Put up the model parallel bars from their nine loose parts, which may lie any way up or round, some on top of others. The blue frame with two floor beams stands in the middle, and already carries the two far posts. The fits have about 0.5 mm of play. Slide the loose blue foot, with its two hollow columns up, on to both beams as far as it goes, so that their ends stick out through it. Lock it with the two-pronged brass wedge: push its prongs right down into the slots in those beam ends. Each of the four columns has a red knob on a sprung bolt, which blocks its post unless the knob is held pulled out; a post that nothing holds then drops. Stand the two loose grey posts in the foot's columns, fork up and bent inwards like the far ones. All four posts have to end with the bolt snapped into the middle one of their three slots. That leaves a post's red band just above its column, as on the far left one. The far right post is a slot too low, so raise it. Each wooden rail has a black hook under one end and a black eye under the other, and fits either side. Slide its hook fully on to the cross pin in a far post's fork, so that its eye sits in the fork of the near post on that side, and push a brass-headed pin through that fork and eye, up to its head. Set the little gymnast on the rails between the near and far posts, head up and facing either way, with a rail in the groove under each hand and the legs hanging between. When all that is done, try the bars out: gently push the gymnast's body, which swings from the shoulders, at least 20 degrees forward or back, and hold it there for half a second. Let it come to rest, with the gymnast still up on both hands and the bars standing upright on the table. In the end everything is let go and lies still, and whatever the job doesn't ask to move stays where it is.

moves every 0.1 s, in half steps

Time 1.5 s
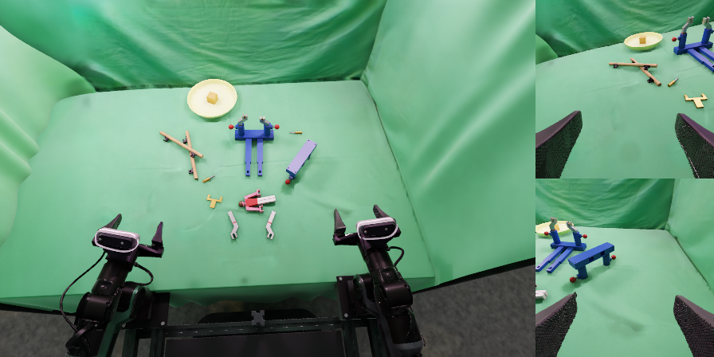C563 R561683321488531594599499513100 L420687315508532594598517486100

R487486501490492499500 L511484503489506500500
R475472503479486496500 L523468506479512499500
R452452517465476490500 L550446518462522499500
R437442527455468486500 L571434528452528497500
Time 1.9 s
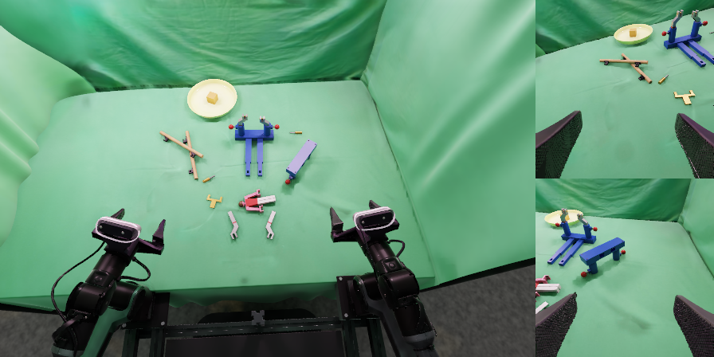C563 R556677323480543588597499523100 L425681317515545588596516476100

R415448540450464485500 L594438542445534499500
R403458547448462482500 L609446549442538499500
R407478546455466480500 L608466547449536500500
R417490542462470482500 L601480540456532499500
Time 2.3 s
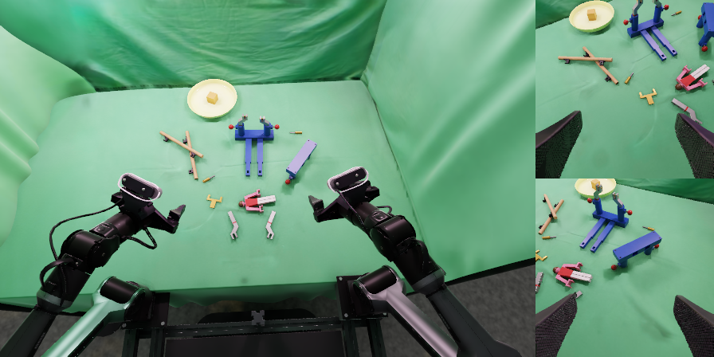C563 R542670329469565569591500541100 L439672324528566569590507457100

R435502529472478486500 L578492526467524499500
R449506520479482490500 L558498518476518502500
R470506510487490493500 L534500508486512500500
R487504504494494494500 L520500503492506500500
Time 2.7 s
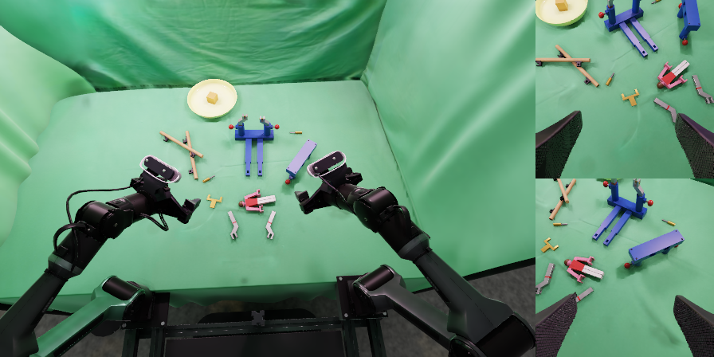C563 R533671333467576556586500551100 L450671328535576555584500446100

R496502501 L510502499
L507500499
L506500500
L506500500
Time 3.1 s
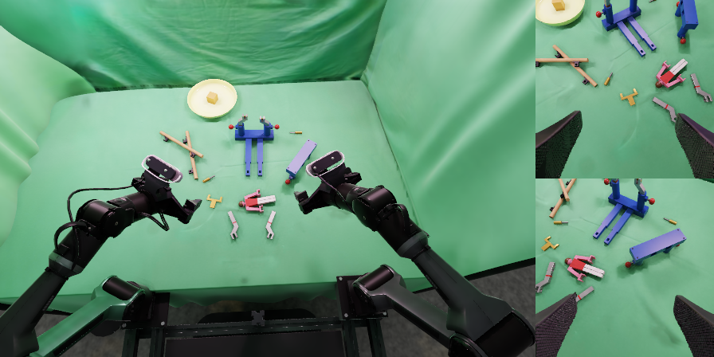C563 R533671333467576555586500551100 L450671328535577554584500446100

L504500499
hold
hold
hold
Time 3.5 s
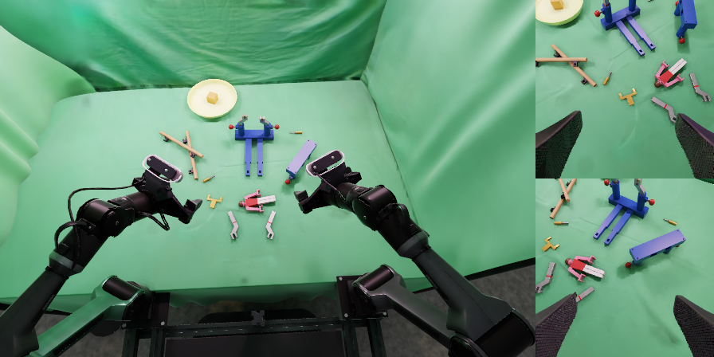C563 R533670333467576555586500551100 L451671328535577553584499446100

hold
R508510497496498501500 L524500513503504494500
R516520496494496503500 L550500524504508490500
R521528496494490509500 L588502545510512482460
R523534494496488513500 L615500557513514476460
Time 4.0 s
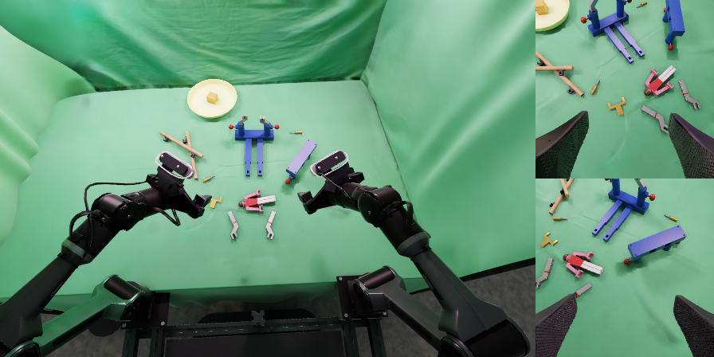C563 R535672334465577553585501553100 L458672331541576551582495442085

R521524504506488517470 L628508561515512473463
R517514514513490521470 L632516560517508474482
R524504530526496520484 L629522557517504477493
R530496538535500518500 L628532556517500480500
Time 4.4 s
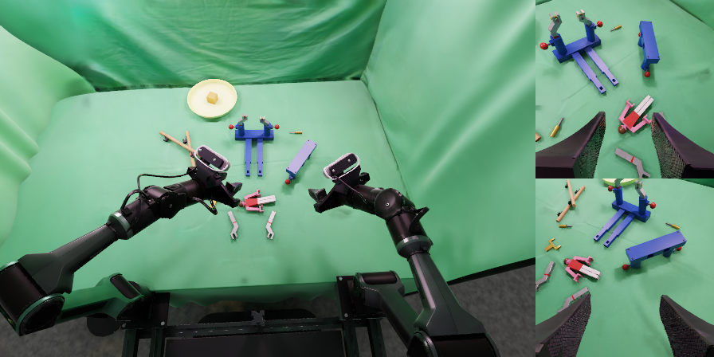C563 R539675337454568557581506558070 L483679341554566551576486437049

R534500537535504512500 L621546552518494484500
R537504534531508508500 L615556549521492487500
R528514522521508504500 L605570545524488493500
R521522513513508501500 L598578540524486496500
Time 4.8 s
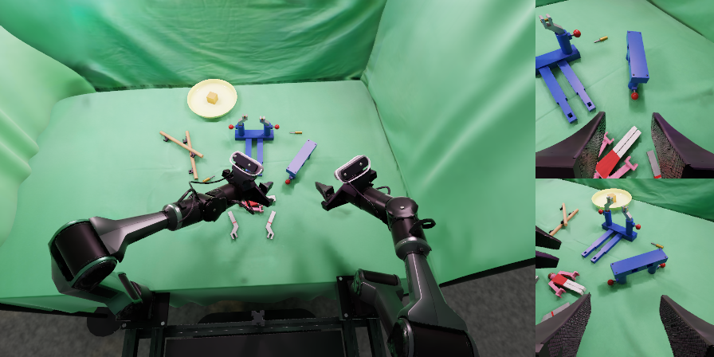C563 R544676341453556568582501557070 L503692347556559558578487439048

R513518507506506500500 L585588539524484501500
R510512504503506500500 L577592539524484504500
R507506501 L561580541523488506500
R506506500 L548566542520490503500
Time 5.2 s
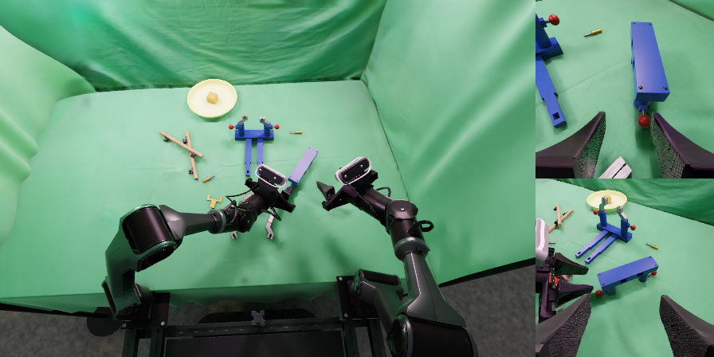C563 R545677342455555570583499555070 L516710353549555568583495444048

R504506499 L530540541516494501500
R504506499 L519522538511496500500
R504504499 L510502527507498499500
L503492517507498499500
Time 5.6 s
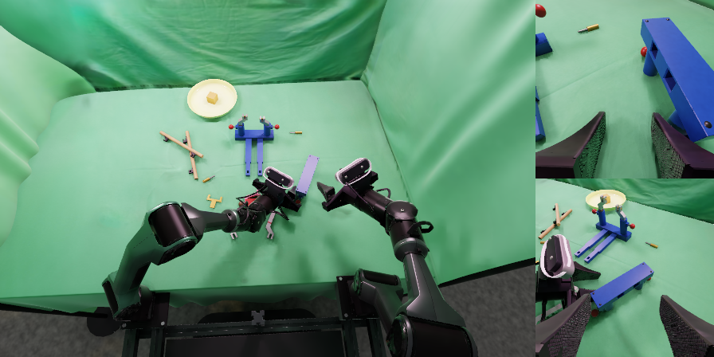C563 R546678342455555570584499554070 L520716357547553570583498445048

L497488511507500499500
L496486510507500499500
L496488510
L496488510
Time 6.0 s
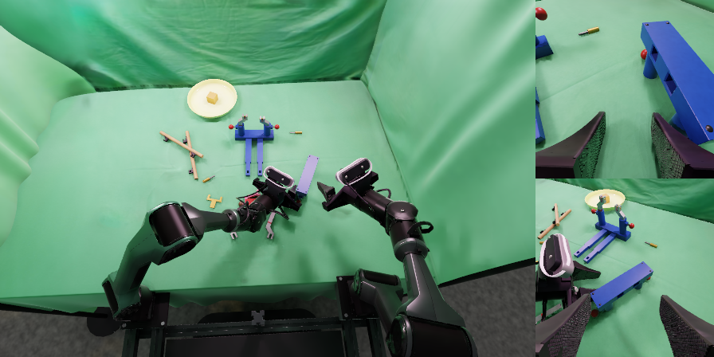C563 R546678342455555571584499554070 L520715357548552571584498445048

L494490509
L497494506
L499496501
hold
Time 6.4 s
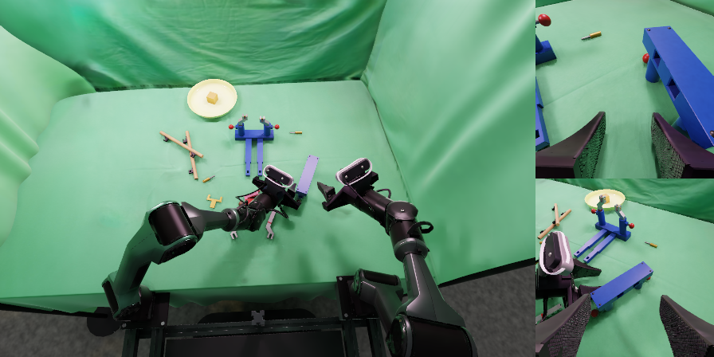C563 R546678342455555571584499554070 L520715358548551572584499445048

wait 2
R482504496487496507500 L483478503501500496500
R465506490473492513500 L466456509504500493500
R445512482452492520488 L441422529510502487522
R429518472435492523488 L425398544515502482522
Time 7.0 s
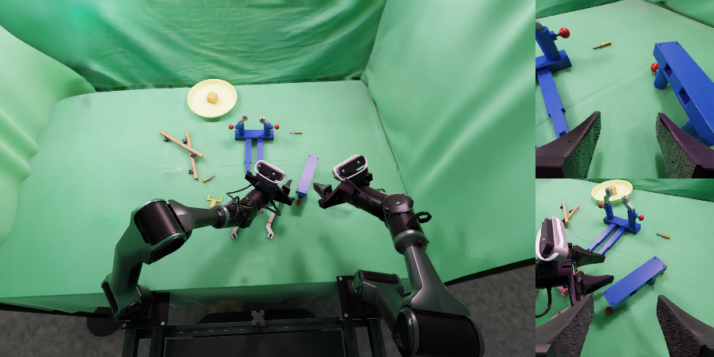C563 R542679341451560563583510554064 L515710360549548572583498445059

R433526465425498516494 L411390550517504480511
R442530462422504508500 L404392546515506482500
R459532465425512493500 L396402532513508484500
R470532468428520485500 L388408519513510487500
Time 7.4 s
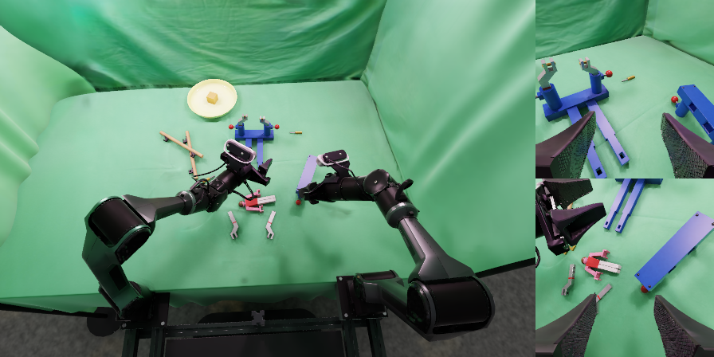C563 R532684337447578534582538542059 L498691368555536575582493443069

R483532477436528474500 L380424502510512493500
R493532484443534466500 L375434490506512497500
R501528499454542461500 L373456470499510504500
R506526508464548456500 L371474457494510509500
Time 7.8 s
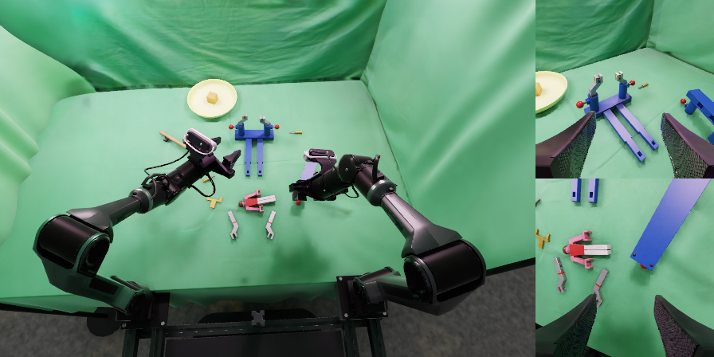C563 R529690334467594511594532509059 L473678368560532573578494438069

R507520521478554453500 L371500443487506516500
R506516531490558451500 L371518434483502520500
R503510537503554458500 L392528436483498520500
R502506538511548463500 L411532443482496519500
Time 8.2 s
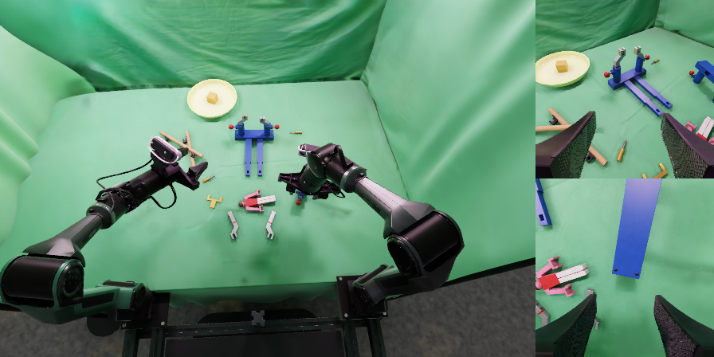C563 R529694339494599511597508479059 L452680358557543570579497438069

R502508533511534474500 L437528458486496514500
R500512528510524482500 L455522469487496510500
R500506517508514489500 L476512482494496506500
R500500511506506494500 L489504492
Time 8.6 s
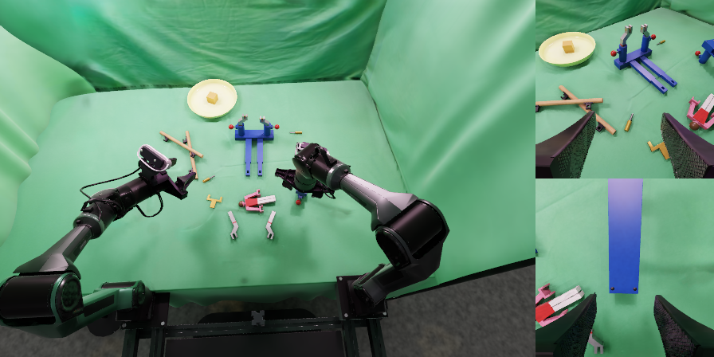C563 R529696342506599514594500465059 L445683352553550568579498439069

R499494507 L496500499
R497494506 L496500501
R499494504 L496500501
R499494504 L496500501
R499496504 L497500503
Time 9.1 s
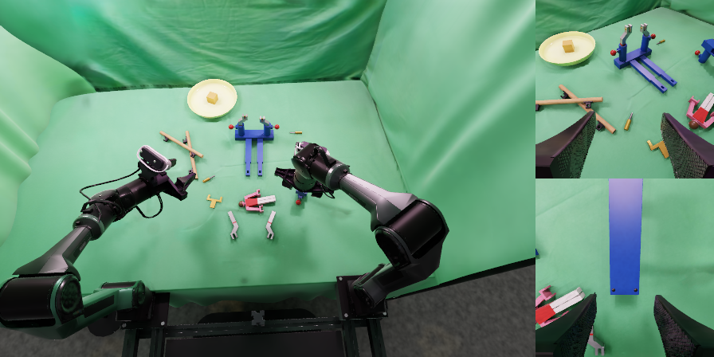C563 R529696343506599515594499465059 L445683352553550568579498439069

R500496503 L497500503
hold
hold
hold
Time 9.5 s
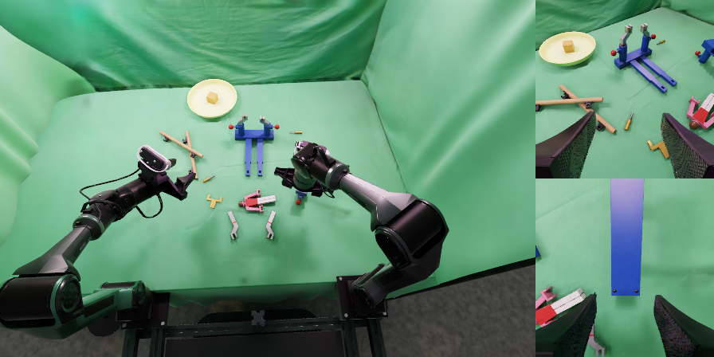C563 R529696343506599516594499466059 L445683352553550568580498440069

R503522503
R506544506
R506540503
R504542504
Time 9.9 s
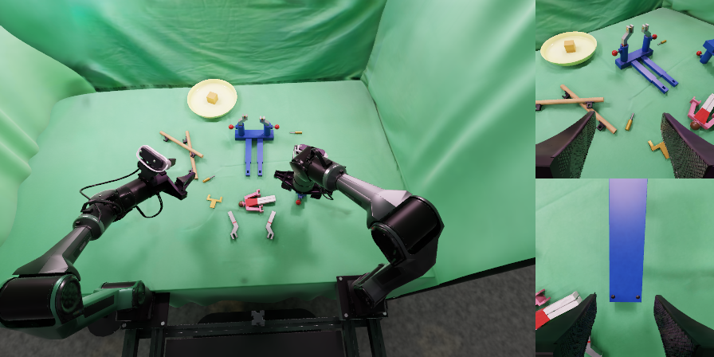C563 R529700343507599515594499466059 L445683352553550569580498440069

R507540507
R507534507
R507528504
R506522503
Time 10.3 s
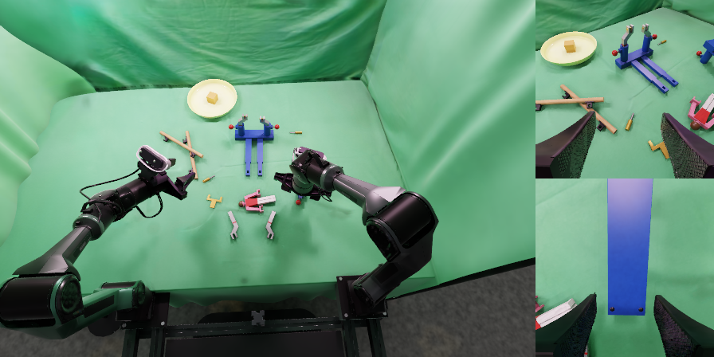C563 R529705344507599516594499466059 L445683352553550569580498440069

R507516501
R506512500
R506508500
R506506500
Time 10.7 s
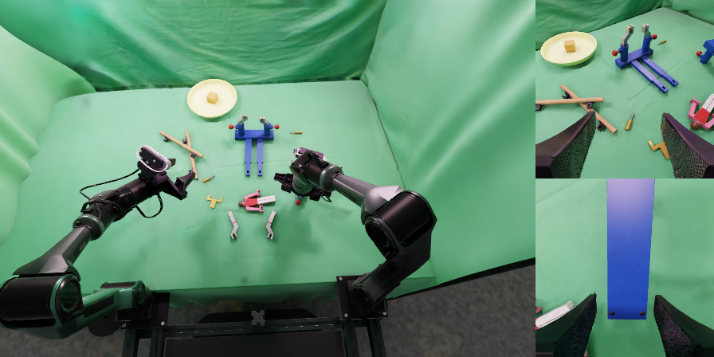C563 R529706344507599516594499466059 L445683352553550569580498440069

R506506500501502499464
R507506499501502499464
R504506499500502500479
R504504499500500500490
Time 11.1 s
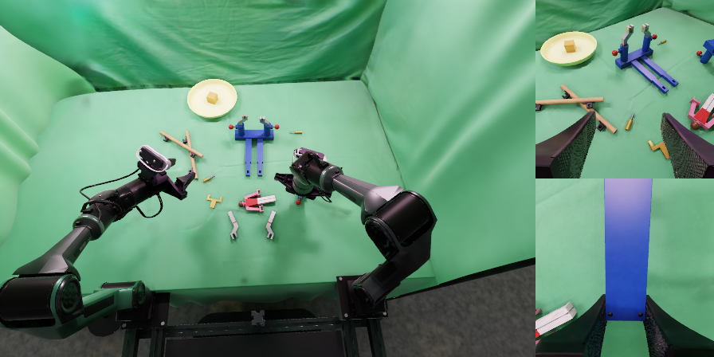C563 R529706344507598516594499466034 L445683352553550569580498440069

R504504499500500500490
R501504499500500500490
R501504499
R503504500
R501480499
R501458499
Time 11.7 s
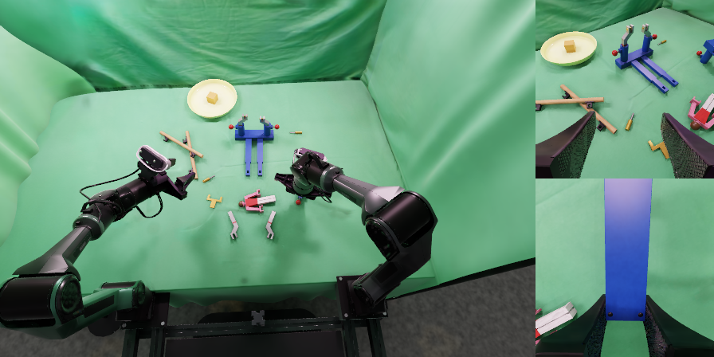C563 R530706344507598516594499466034 L445683352553550569580498440069

R501460499
R497464503
R493472504
R492476506
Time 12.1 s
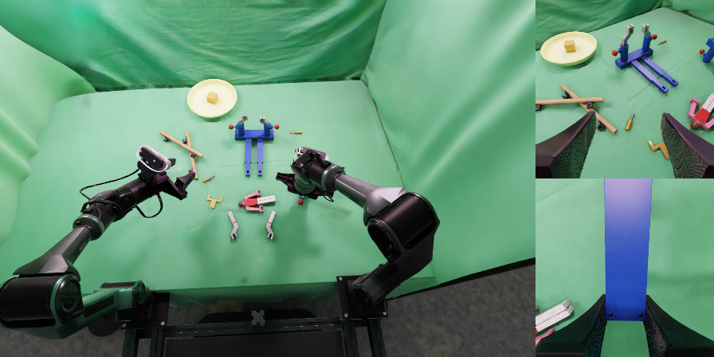C563 R531704343509598515594497465034 L445683352553550569580498440069

R492476506
R492476506
R492480506
R494488503
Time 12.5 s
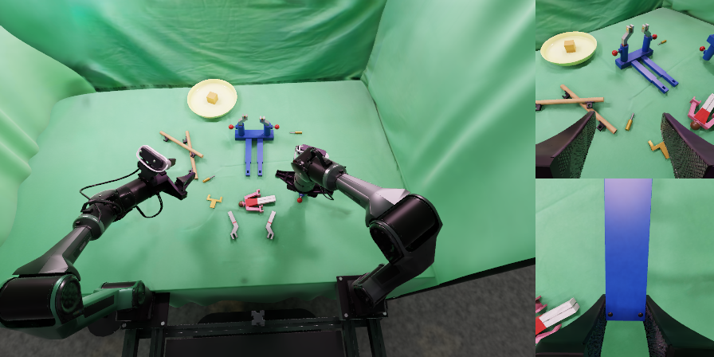C563 R530702344507598516594499465034 L445683352553550569580498440069

R497494500
hold
hold
hold
R480486506506494508490 L496488518506490506500
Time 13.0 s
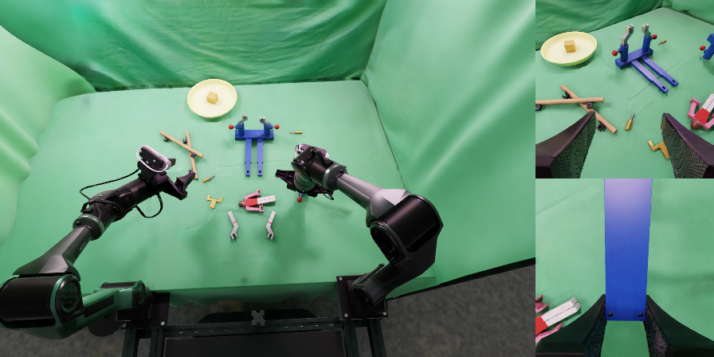C563 R530701344507598516594499465034 L445683353552551569580498441069

R462472510513488515490 L493476535513480513500
R428474516524478530490 L478466554511460514475
R403480522534472542490 L464454565507444513475
R390486523541470549490 L452468557487434501487
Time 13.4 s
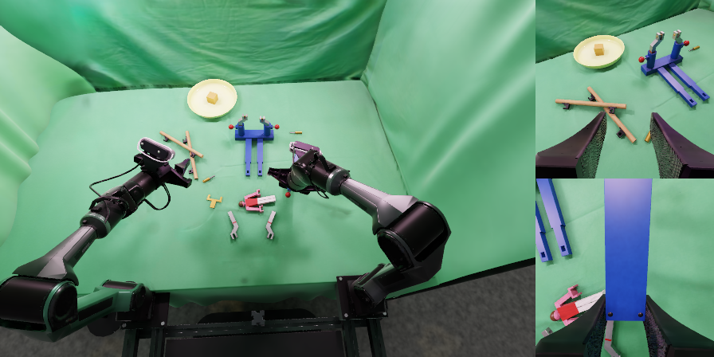C563 R519697346489595528596518477034 L441680361531552580592507461046

R391486519544472549490 L449484543470432487500
R401476518547476549490 L459496527464440476500
R435480512534484534490 L483506511463458472500
R439472513537486534490 L499516504454462461500
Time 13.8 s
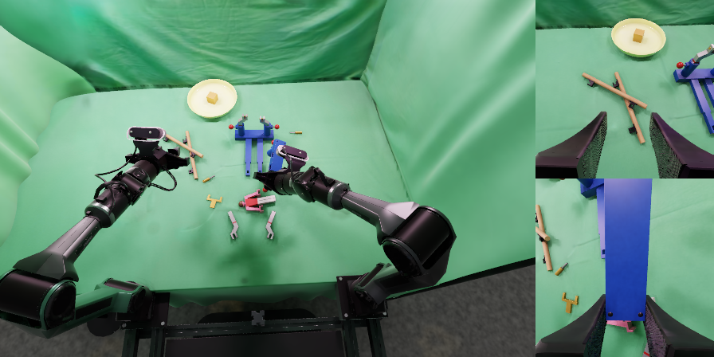C563 R506696348465584543591541493034 L434679365511562577599494491045

R442460510544488538490 L520512503447464445500
R441448509553488543490 L533506504443460432500
R451432507560490545490 L550488510446466424500
R463420509563494545490 L558472518450468417500
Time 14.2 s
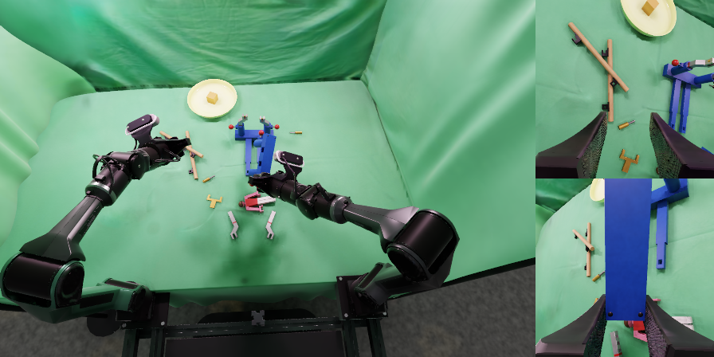C563 R497689348445559559579560513034 L440680365524580556587458523045

R483410509565500542490 L575448526457478413500
R494402506567502541490 L588430531463486410500
R504408507561506535490 L596412530470498411500
R507416507554508528490 L601402529475506414500
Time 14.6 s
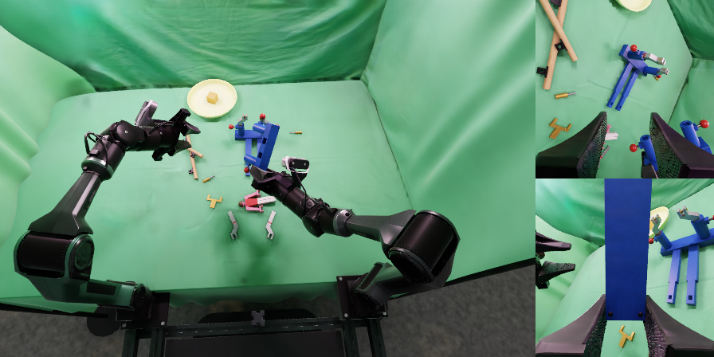C563 R496676349437526574566567533034 L454669370558570542555428543045

R502438516540506520490 L609394520481516420500
R496460521530506513490 L615390515485522424500
R494480514518502507490 L627400502490528434500
R496484510513502504490 L640412492491532441500
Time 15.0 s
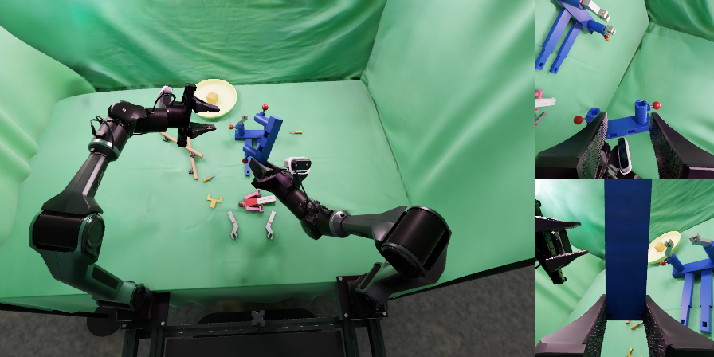C563 R496672351438513577563566540034 L473653373586542530525415547045

R499486507509502503490 L633446479491530458500
R499486504509500503490 L617472475493526473500
R499488504506500503490 L585492477496520487500
R499490504506500503490 L564500481499514493500
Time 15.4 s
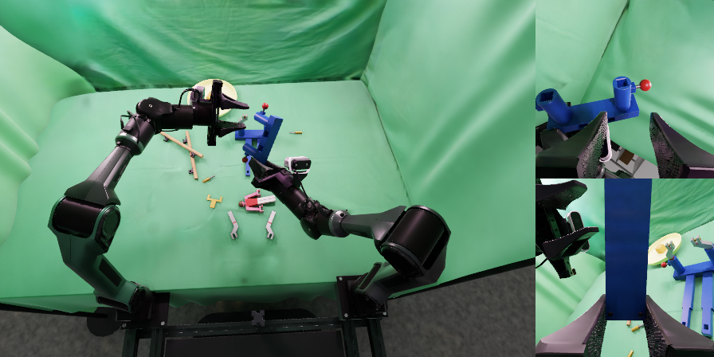C563 R496671352438511577563566541034 L491649369594530517518414548045

R499490504506500503490 L535500490500508497500
R500494503 L518496496
R501496501 L508494500
L506492500
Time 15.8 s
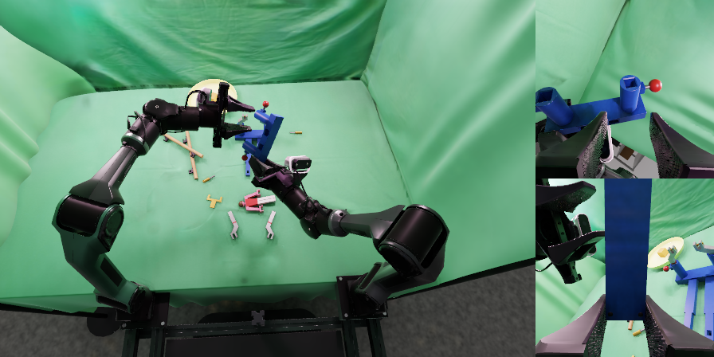C563 R496670352438509578562566542034 L494650368595529514519415549045

L504494501
L506494500
L504496501
L503498500
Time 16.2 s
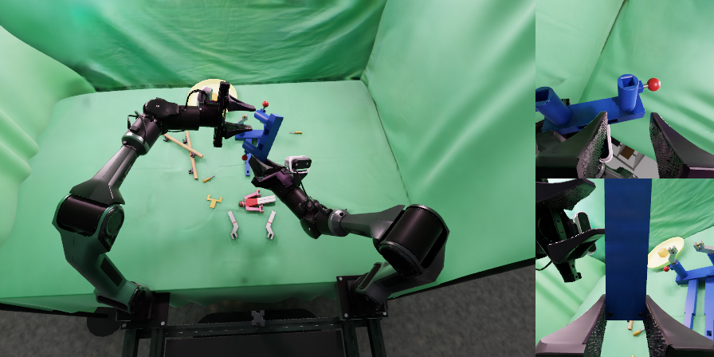C563 R496670352438509578562566542034 L494649368595529514519414548045

hold
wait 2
L517506503
L530512504
L533514504499498499500
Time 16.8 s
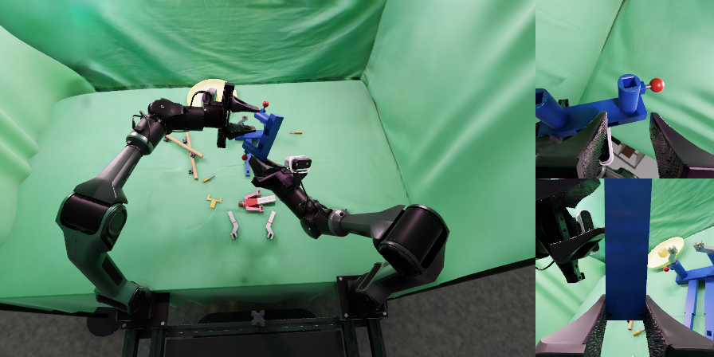C563 R496670352438509578562566542034 L497650368595529513519414548045

L528512505
L523508508
L520506508
L511502506
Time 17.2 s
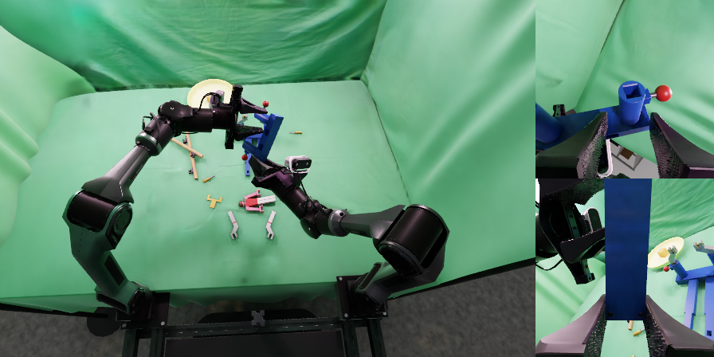C563 R496670352438509578562566542034 L502652369595529514519414548045

L511502506
L513502504
L514504506
L516504504
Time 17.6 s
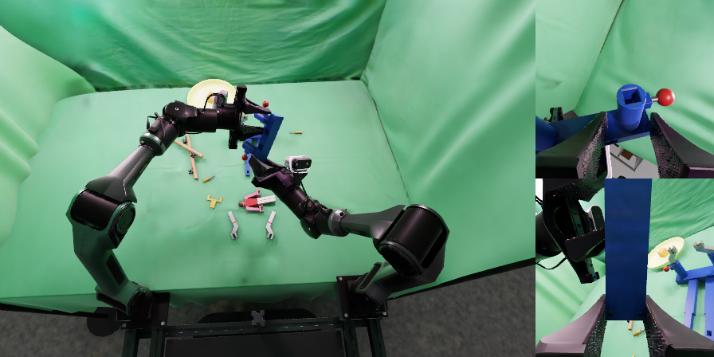C563 R496670352438509578562566542034 L504652369595529514519414548045

L510502504
L504500504
hold
hold
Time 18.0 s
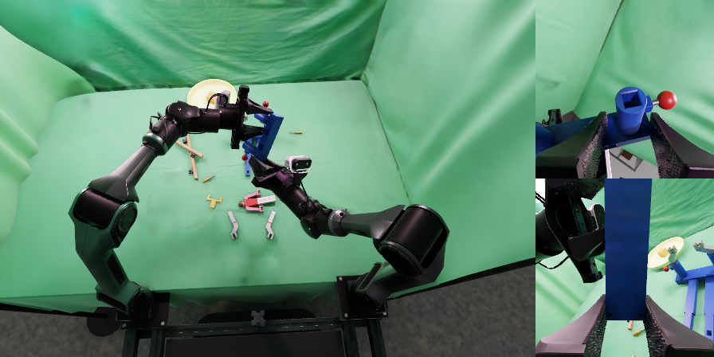C563 R496670352438509578562566542034 L505653369595529514519414547045

hold
L499500504
L497502506499496501500
L499502504
L499502504
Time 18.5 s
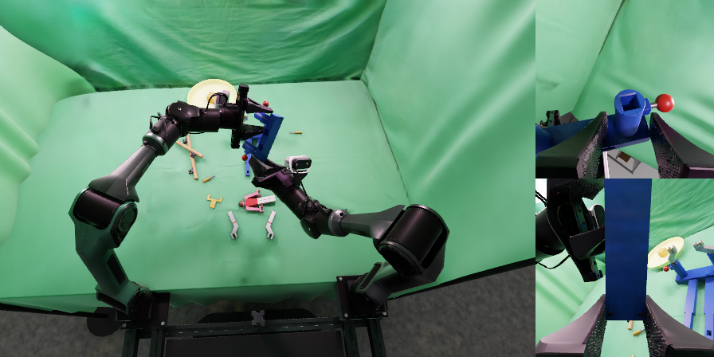C563 R496670352438509578562566542034 L505653370595528515518415549045

hold
hold
hold
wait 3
L499502499501500501468
